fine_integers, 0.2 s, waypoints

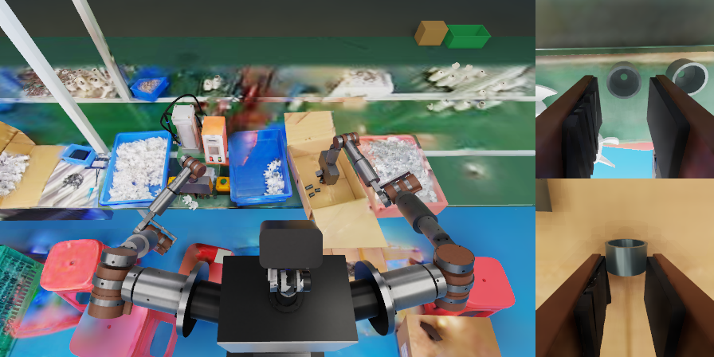R 617 -250 33, -1 4 -100, 98 19 0, 19. L 533 361 28, 1 -1 -100, -7 -100 1, 24. Camera -189 49 1273, 55 -1 -84, -1 -100 1
61701,-24968,3305,-19835,-23969,-374,1869,53317,36143,2767,31321,-1083,108,2427

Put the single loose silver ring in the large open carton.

61695,-24975,3297,-19834,-23954,-472,1569,53317,36143,2767,31263,-1168,97,2369
